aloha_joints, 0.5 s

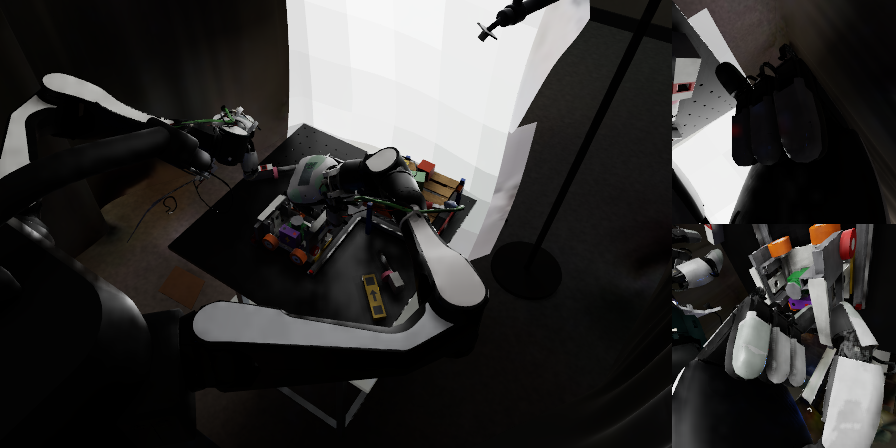R joints -7 -65 67 -119 52 18, 391 -55 114, -27 -1 -96, -1 -100 1, 13, tips 37 90 68, 37 52 72, 23 74 6, 39 72 -7, 54 70 -19. L joints 22 -73 66 70 83 -44, 484 217 47, 36 -36 -86, 70 71 -1, 40, tips 35 -107 75, 36 -41 78, 19 -74 13, 34 -73 -1, 49 -73 -14. Camera -164 -429 899, 55 34 -77, 53 -85 0
[0.382, -1.283, 1.150, 1.225, 1.448, -0.767, 0.42, 0.035, -0.107, 0.075, 0.036, -0.041, 0.078, 0.019, -0.074, 0.013, 0.034, -0.073, -0.001, 0.049, -0.073, -0.014, -0.129, -1.140, 1.166, -2.083, 0.901, 0.317, 0.13, 0.037, 0.090, 0.068, 0.037, 0.052, 0.072, 0.023, 0.074, 0.006, 0.039, 0.072, -0.007, 0.054, 0.070, -0.019]

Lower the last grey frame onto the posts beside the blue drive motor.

[0.382, -1.283, 1.150, 1.225, 1.448, -0.767, 0.48, 0.035, -0.106, 0.075, 0.036, -0.042, 0.078, 0.019, -0.074, 0.013, 0.034, -0.073, -0.001, 0.048, -0.073, -0.014, -0.172, -1.156, 1.182, -2.052, 0.880, 0.270, 0.00, 0.037, 0.090, 0.068, 0.037, 0.052, 0.072, 0.023, 0.074, 0.006, 0.039, 0.072, -0.007, 0.054, 0.070, -0.019]
